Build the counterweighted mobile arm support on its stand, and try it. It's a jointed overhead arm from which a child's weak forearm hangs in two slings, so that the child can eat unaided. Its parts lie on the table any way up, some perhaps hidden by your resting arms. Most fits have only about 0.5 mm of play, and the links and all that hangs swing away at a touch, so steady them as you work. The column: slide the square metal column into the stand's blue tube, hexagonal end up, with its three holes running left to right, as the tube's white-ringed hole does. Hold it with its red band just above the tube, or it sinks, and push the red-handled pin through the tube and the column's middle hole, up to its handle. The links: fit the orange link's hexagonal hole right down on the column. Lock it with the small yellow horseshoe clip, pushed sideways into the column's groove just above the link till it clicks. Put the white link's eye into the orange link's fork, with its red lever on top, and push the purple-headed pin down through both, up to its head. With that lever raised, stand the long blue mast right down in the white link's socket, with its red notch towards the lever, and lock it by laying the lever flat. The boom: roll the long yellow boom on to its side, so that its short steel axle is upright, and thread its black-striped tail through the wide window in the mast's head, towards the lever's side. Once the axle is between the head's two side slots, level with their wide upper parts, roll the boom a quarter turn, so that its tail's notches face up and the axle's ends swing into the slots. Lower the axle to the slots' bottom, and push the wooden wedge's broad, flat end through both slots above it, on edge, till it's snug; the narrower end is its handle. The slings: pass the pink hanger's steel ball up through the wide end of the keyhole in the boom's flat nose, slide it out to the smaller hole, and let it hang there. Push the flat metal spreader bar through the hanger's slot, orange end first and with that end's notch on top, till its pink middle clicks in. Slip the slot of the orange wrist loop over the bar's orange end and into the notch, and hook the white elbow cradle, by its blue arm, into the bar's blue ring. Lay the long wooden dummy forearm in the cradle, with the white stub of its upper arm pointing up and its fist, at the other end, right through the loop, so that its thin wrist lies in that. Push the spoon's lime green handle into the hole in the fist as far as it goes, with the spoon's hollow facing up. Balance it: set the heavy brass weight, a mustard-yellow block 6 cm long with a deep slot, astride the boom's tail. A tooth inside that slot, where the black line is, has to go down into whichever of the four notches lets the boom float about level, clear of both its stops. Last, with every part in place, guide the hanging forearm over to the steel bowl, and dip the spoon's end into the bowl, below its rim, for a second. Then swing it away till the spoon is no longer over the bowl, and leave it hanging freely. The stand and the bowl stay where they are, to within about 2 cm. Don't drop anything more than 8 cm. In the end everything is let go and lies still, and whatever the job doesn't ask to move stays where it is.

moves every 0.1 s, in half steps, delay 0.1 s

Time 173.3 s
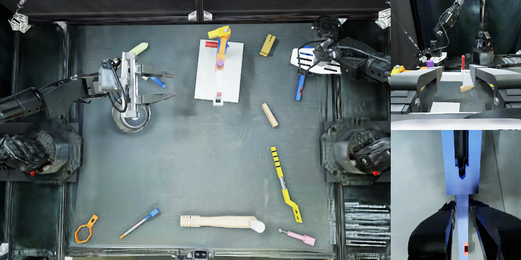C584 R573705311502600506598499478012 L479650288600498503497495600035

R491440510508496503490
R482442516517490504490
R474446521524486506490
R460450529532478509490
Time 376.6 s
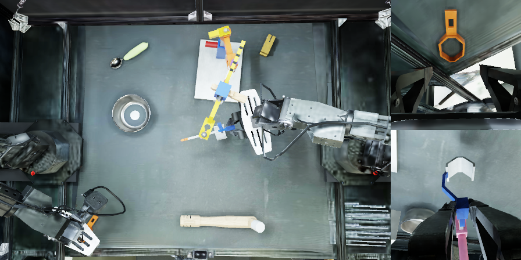C584 R512673267465593494525503403012 L409695189479591465418503557061

R504500494 L497522503510500503500
R505500496 L501518504508500503500
R504500494 L501518504508500503500
R505500496 L501516504505500502500
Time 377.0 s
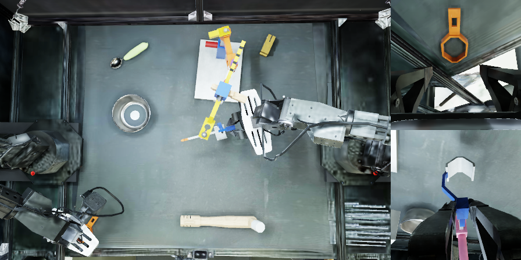C584 R512673267465593494525503403012 L408696189478592466417501556061

R503500497 L503516503
R503500497 L501516504505502502500
R503502497 L501516504505502502500
R503502497 L501516504505502502500
R503502497 L501516504505502502500
R503500497 L501516504505500502500
R503502497 L501516504505500502500
L501516504506500504500
L501516504506500504500
L501516504505502502500
L501516504507500502500
L501516504507500502500
L501516504505502502500
L503516503
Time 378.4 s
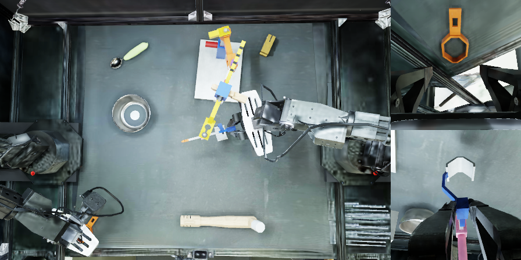C584 R513673267465593494525503403012 L407696188478592467417501556061

L504516505505502502500
L502516506505500502500
L502516506505500502500
L501542502508500503500
L499562498510500504500
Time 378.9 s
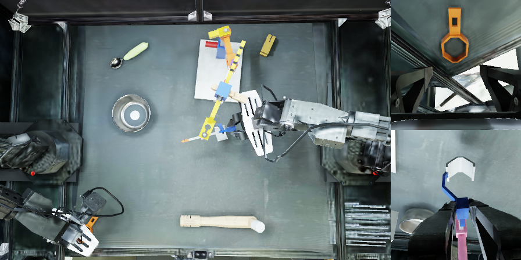C584 R513673267465593494525503403012 L408696188479592466418502557061

L496566501510502504500
L492560501509502505500
L491556504509502505500
L491552504508502503500
